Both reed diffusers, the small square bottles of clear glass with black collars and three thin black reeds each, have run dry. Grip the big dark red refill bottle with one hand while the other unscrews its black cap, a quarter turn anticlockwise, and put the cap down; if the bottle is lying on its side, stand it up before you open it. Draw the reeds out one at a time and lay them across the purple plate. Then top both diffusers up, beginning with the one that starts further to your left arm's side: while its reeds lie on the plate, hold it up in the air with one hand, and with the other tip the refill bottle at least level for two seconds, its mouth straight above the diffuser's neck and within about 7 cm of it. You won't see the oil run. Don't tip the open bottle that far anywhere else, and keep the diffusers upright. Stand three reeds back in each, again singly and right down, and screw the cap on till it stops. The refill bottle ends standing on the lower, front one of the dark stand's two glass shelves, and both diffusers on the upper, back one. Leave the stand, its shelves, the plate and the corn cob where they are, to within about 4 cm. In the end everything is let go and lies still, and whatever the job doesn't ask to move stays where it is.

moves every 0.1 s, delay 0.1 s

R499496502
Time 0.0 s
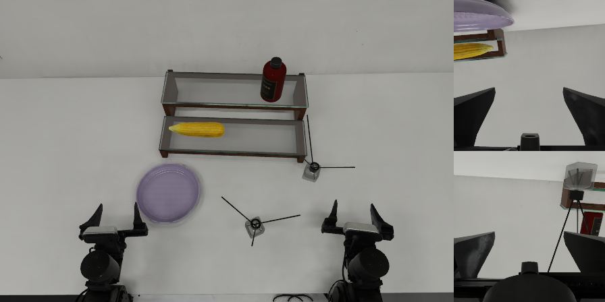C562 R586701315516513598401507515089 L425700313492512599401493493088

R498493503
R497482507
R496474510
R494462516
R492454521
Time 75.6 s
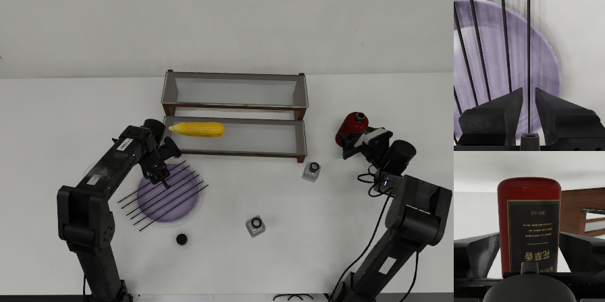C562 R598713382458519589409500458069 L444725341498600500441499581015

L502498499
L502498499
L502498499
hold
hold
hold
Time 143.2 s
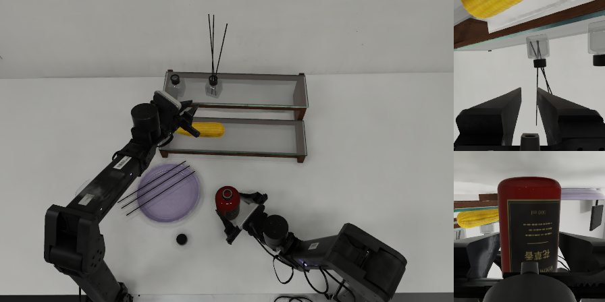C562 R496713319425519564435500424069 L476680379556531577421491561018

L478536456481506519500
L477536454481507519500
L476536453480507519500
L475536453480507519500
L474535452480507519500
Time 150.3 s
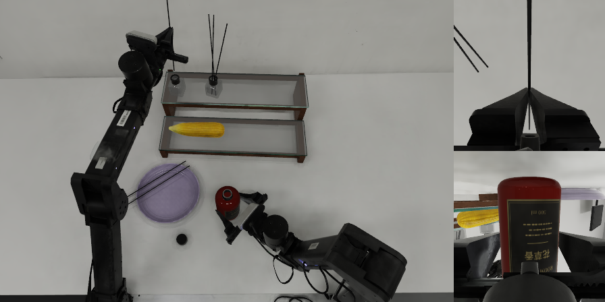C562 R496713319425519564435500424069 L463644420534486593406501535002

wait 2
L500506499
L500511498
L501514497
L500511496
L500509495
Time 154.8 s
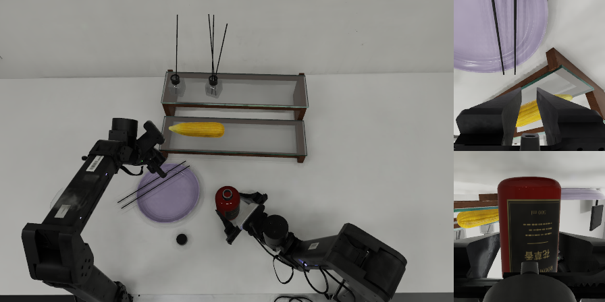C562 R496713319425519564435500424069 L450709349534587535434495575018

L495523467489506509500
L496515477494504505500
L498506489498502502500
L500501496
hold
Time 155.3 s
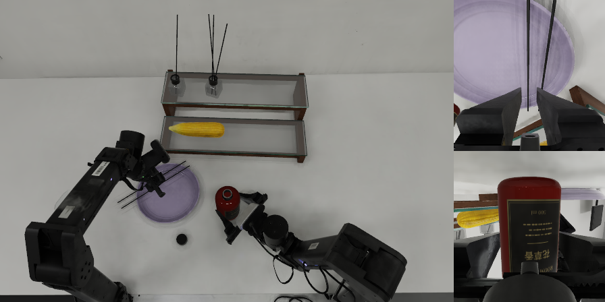C562 R496713319425519564435500424069 L448718337527594520440500580018

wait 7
L501505500
L501511500
L500516501
L500518502
L500516502
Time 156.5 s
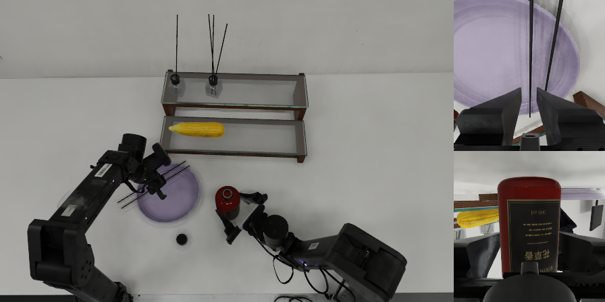C562 R496713319425519564435500424069 L449722337527594520441500580018

L500513503
L500507503501500499482
L500503502500500499482
L500500502500500499494
hold
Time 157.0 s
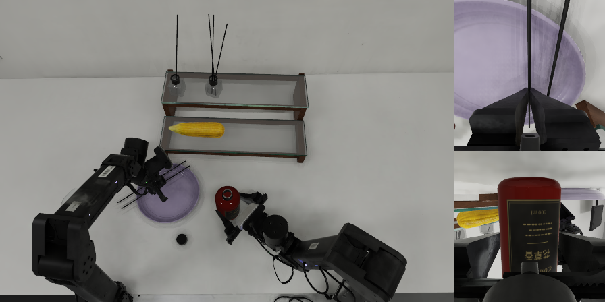C562 R496713319425519564435500424069 L448726337527594520441500581002

hold
hold
hold
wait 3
L501491500
L501482500
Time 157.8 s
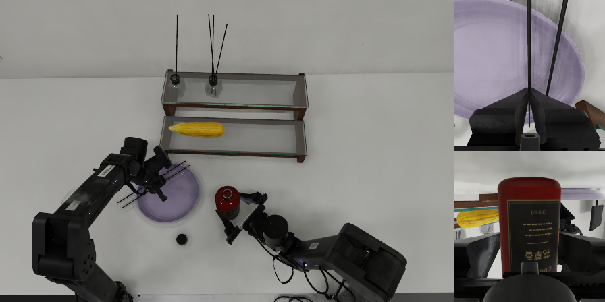C562 R496713319425519564435500424069 L448726337527594520441500581002

L501469503503499499499
L501461505505497497499
L504452519510494492499
L505448531513492488499
L507446542516490485499
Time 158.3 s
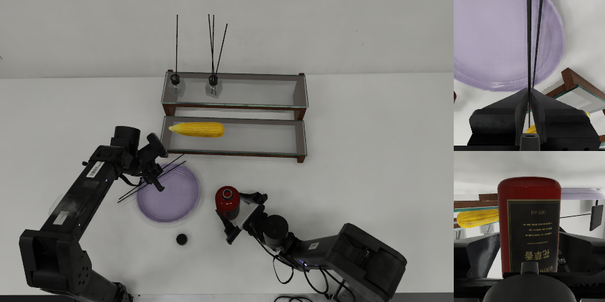C562 R496713319425519564435500424069 L450709343532590531438496578002

L509445548519489484499
L510445552520489483499
L509444554520489483499
L508445555519489483499
L507444555520489483499
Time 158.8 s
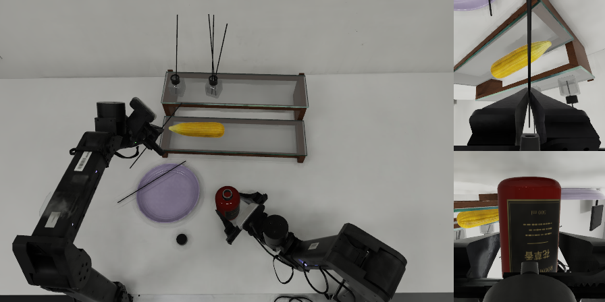C562 R496713319425519564435500424069 L453684366545566560425491566002

L507444555520490482499
L507443555521490482500
L506444554521490482500
L506445553521489481500
L505446552521489481500
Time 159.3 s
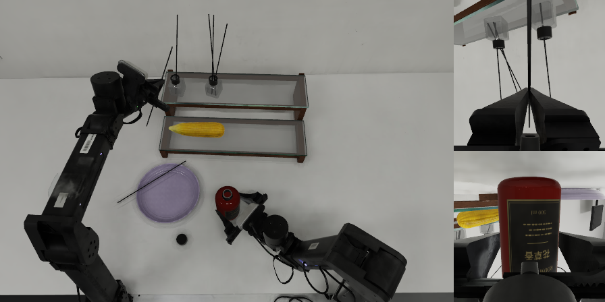C562 R496713319425519564435500424069 L457660391548530582415493552002

L504447551521489481500
L503451547521489481500
L502456544520489481500
L501471532516491483500
L499485522513493486500
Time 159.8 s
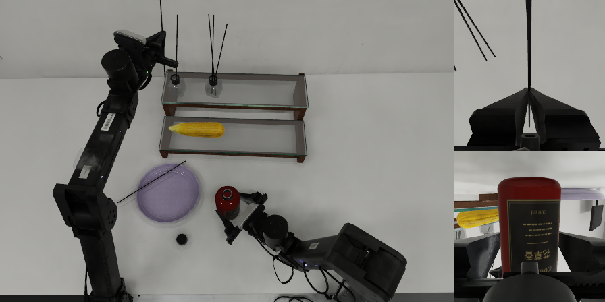C562 R496713319425519564435500424069 L459640414539490592408501539002

L498500512508495492500
L497508505504496496500
L498507502501498497500
L498502501500498498500
L498498501
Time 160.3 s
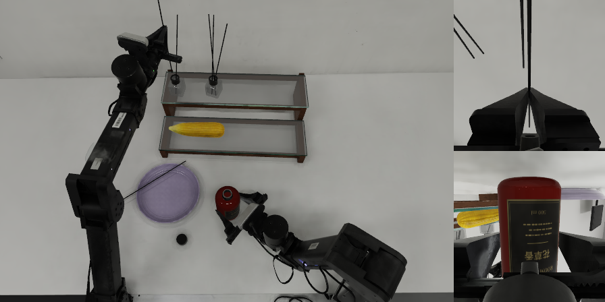C562 R496713319425519564435500424069 L459641418534479592407505536002

L498499501
L498499501
L498499501
hold
hold
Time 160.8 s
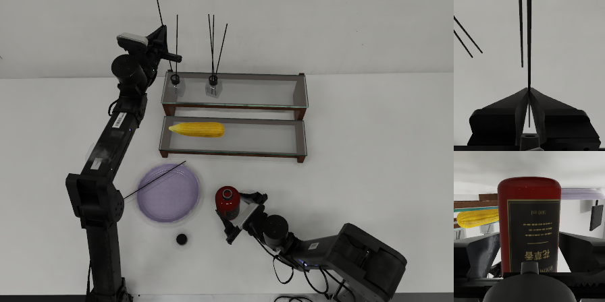C562 R496713319425519564435500424069 L459640418533479592406506535002

hold
hold
hold
L501505500
L502510499
L502515499
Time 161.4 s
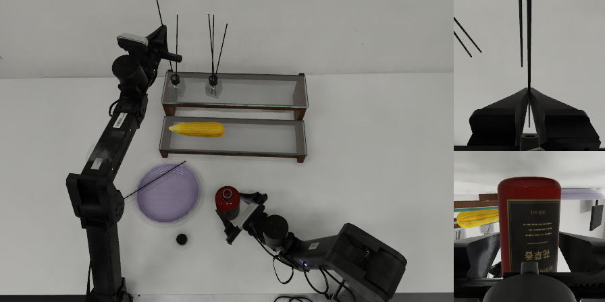C562 R496713319425519564435500424069 L459641418533479592406506535002

L501514498499500501500
L499512497
L499512497
L500515497
L500518497
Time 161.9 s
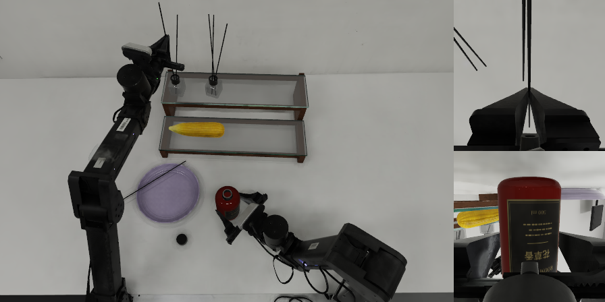C562 R496713319425519564435500424069 L459649418533480592406507535002

L500520496
L500520496
L500518496
L500515497
L500509498501500500524
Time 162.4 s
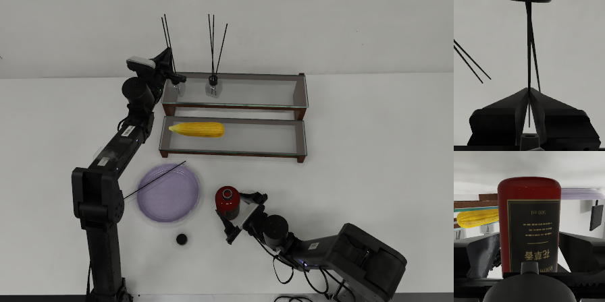C562 R496713319425519564435500424069 L459658416533480592406507535002

L500505500500500500524
L500502500500500500516
L500503500
L500503500
L500503501
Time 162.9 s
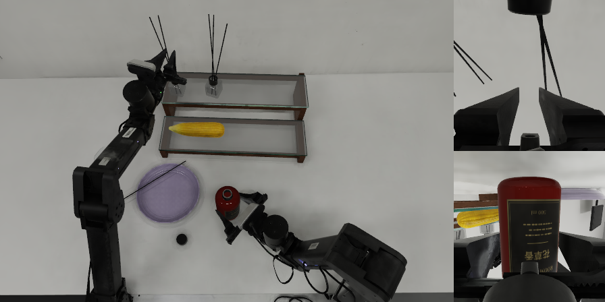C562 R496713319425519564435500424069 L459659415533479592406506535024

L500502501
hold
hold
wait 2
L498502495
L496503491
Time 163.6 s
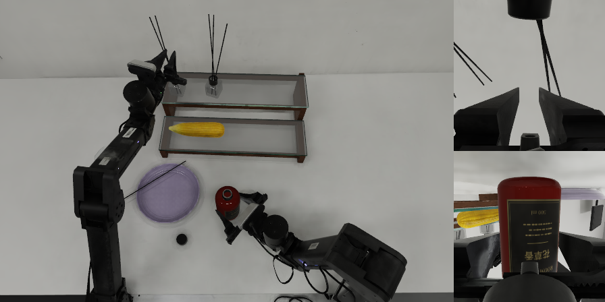C562 R496713319425519564435500424069 L459660415533480592406507535024

L492503482500500501494
L489500475500501502494
L489507467494504507500
L491515463488506512500
L493523463484508516500
